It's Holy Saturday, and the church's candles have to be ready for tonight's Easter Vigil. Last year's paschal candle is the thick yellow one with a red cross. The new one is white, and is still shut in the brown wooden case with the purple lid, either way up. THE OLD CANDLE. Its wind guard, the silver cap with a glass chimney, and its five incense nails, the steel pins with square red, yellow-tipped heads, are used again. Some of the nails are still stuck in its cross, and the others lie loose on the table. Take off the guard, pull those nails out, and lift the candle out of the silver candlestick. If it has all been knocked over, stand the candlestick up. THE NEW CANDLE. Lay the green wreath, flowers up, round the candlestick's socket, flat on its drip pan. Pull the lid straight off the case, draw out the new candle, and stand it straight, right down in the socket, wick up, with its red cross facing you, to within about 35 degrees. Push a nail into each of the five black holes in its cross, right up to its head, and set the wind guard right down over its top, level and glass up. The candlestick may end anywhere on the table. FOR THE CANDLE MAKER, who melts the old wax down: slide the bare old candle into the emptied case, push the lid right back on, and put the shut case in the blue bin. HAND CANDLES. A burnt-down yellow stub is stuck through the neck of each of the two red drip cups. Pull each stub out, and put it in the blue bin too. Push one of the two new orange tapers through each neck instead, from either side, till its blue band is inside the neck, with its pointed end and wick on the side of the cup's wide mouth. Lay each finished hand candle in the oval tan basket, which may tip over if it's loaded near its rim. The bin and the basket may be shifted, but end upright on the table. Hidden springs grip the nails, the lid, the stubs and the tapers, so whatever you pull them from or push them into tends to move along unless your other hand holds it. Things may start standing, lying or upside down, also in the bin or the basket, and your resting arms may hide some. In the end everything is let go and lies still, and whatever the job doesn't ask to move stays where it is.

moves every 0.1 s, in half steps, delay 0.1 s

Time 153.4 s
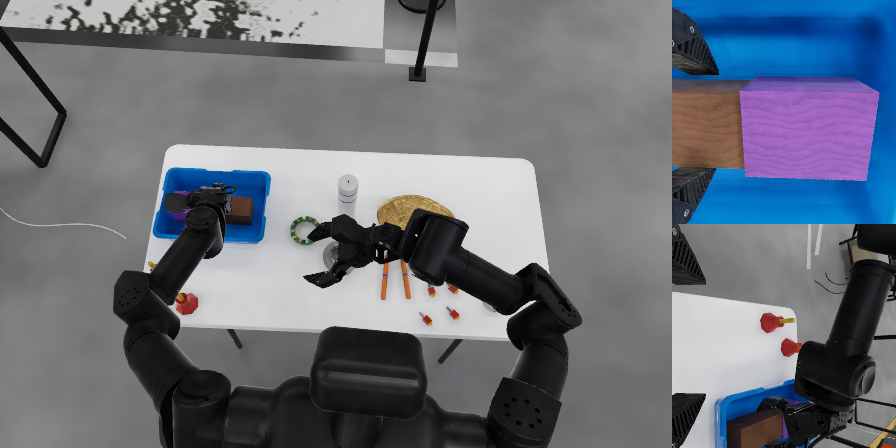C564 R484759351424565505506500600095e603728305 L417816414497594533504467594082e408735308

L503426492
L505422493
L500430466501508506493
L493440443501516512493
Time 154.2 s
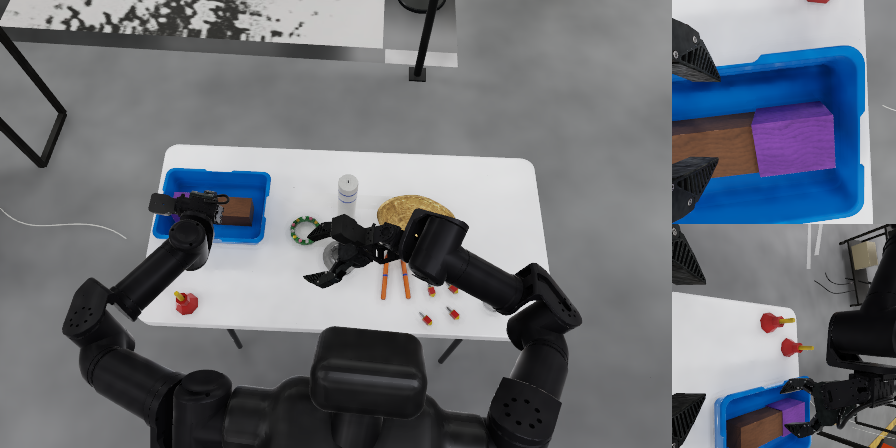C564 R484759351424565505506500600095e603728305 L414798395490594532522471593069e391724295

L495492457499514510484e473464475
L493488443498518514485
L488486432500520516488
L497494455499514508495
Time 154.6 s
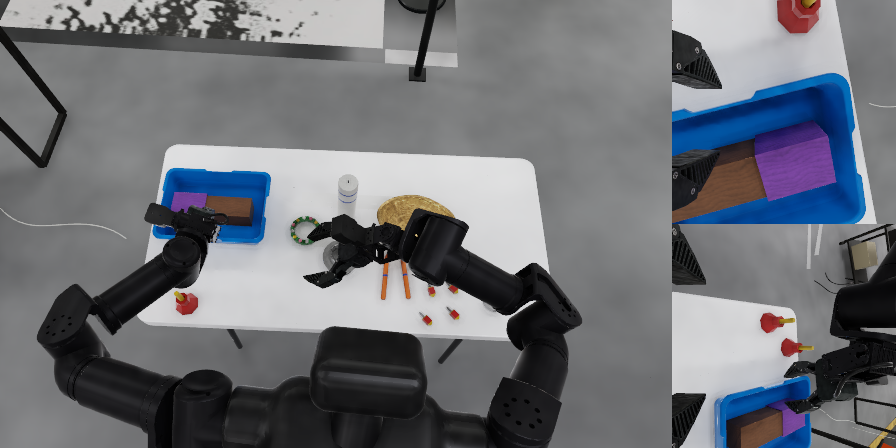C564 R484759351424565505506500600095e603728305 L411796384485593533535474590055e385717288

L495494455499514510491
L491490443498518514492
L490492428498520516493
L495494455499514508500
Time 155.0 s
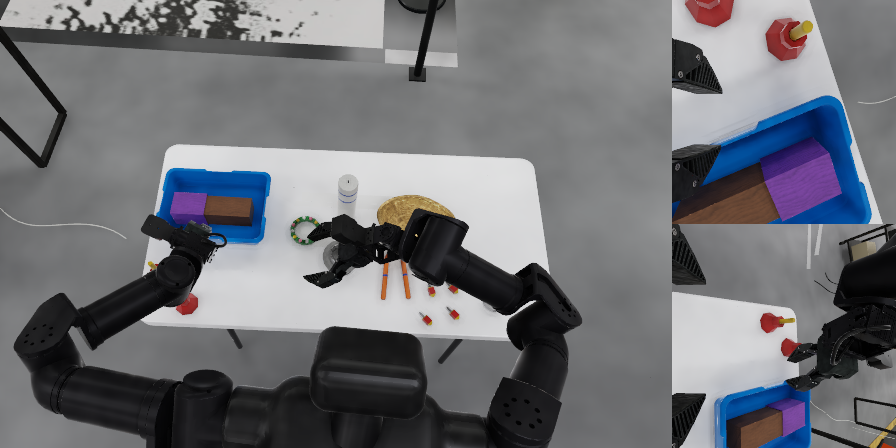C564 R484759351424565505506500600095e603728305 L409795372480592533547479586047e380709281

L495494453499512508486
L491490443498516514487
L490492428496520516490
L497496455499514510500
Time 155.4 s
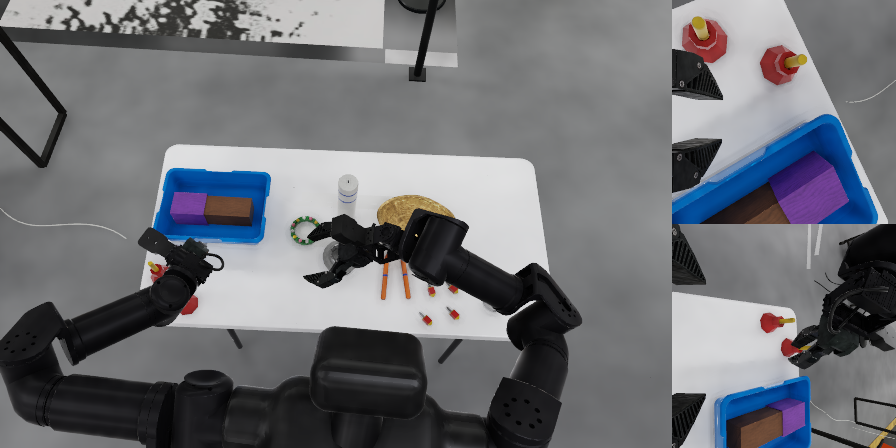C564 R484759351424565505506500600095e603728305 L407793361476591534557485581035e378700275

L495494453499514510500
L493492441499518512500
L488492428496520514500
L495496453497512510500
